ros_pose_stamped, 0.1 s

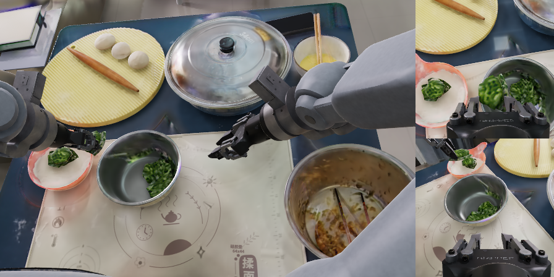R 420 -111 182, 18 66 -73, 90 -41 -15, 34. L 438 168 187, 40 -6 -91, -14 -99 0, 43. Camera -7 -197 856, 55 13 -82, 4 -99 -13
right_pose: {position: {x: 0.4198, y: -0.1106, z: 0.1822}, orientation: {x: -0.797, y: -0.478, z: -0.266, w: 0.256}}
right_gripper: {position: 0.0344}
left_pose: {position: {x: 0.4381, y: 0.1680, z: 0.1869}, orientation: {x: 0.976, y: -0.069, z: 0.207, w: 0.014}}
left_gripper: {position: 0.0429}

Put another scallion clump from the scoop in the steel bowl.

right_pose: {position: {x: 0.4197, y: -0.1106, z: 0.1821}, orientation: {x: -0.797, y: -0.478, z: -0.266, w: 0.255}}
right_gripper: {position: 0.0346}
left_pose: {position: {x: 0.4405, y: 0.1654, z: 0.1788}, orientation: {x: 0.975, y: -0.077, z: 0.206, w: 0.016}}
left_gripper: {position: 0.0406}
